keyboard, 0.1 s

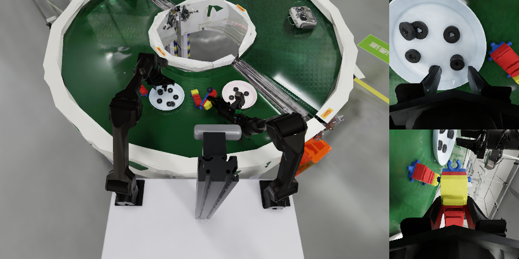R 81 831 593, -64 20 74, -32 -95 -2, 31. L -160 890 702, 4 98 19, -98 0 20, 45. Camera 936, 1 88 47, 100 -1 0

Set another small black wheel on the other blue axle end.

R> x16 L> f2
